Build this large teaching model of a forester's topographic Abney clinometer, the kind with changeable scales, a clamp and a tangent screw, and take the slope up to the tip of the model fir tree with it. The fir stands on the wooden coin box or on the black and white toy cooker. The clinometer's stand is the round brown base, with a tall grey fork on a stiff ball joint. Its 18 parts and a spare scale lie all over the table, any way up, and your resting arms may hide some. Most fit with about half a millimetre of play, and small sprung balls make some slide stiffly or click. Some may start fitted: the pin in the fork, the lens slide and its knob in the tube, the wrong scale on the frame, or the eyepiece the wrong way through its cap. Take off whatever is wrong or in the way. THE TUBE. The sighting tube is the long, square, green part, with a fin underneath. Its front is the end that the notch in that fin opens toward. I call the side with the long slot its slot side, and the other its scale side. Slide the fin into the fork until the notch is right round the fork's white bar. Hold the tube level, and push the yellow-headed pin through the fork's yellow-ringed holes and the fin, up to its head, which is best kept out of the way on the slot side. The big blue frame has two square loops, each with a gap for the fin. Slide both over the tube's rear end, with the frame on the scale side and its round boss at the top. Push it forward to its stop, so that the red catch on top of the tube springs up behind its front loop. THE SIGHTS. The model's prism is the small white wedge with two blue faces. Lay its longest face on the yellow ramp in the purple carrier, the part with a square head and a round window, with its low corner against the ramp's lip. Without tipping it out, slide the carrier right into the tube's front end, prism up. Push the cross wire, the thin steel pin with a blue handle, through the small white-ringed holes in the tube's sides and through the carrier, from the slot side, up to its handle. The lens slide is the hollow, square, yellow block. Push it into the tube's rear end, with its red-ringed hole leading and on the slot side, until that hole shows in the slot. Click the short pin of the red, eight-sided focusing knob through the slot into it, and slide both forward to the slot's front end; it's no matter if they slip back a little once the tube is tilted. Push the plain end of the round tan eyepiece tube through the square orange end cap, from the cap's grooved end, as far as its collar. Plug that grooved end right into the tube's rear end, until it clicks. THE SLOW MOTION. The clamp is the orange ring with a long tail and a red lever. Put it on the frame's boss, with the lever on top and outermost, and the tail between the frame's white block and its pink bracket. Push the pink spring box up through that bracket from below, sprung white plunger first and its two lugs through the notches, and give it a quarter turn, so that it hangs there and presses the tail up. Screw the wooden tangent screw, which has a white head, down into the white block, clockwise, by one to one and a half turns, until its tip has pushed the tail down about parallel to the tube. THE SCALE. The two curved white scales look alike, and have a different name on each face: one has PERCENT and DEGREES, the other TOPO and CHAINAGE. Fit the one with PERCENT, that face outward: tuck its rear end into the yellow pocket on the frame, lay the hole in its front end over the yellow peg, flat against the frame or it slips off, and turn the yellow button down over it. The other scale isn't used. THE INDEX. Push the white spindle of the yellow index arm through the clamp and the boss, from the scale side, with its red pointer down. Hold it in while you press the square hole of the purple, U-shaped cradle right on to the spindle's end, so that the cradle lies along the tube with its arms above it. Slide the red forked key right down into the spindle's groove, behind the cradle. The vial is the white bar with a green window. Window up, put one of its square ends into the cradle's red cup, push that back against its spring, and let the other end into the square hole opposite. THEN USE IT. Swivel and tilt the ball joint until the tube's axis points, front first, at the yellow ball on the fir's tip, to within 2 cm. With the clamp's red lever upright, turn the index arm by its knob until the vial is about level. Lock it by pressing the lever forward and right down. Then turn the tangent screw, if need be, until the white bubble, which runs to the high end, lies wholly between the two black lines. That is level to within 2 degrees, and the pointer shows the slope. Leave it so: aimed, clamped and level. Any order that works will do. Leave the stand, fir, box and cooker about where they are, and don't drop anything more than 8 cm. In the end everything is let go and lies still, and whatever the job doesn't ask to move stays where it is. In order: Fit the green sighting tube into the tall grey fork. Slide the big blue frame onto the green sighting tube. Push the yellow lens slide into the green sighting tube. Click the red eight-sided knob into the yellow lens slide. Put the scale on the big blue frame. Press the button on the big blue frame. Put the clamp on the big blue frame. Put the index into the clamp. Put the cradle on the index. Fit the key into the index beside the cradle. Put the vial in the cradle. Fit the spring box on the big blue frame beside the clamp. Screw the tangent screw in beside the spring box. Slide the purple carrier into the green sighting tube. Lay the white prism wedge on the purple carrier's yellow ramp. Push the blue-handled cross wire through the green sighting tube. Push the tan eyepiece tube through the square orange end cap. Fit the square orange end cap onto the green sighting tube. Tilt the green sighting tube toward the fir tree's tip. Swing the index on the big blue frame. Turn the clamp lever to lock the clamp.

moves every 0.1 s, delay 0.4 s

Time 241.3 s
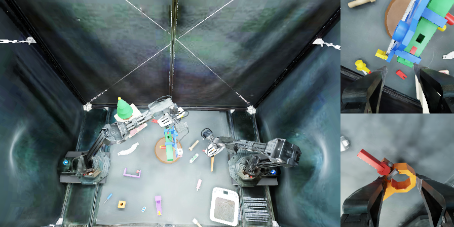C564 R573802333495600503582502557042 L507754355505600495416501445040

R465470557524506528490 L499457479525501495500
R466464550523503530490 L500480480524503494500
R467459545522501531490 L502503482523504495500
R467452533519497533490 L502516484520507495500
